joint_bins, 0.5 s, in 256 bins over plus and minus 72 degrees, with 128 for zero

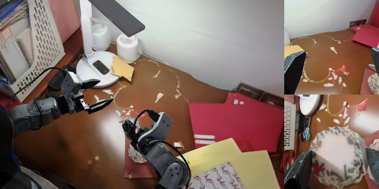R joints -30 -18 -10 4 97 75 -32, 317 -53 89, 46 69 -56, 8 -66 -74, 66. L joints -19 40 -17 -25 -47 26 5, 354 65 157, 84 -52 -14, -51 -85 10, 81. Camera 19 -239 759, 51 27 -82, 47 -88 0

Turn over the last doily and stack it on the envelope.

151 139 157 70 110 126 65 167 121 130 129 125 122 142 135 254
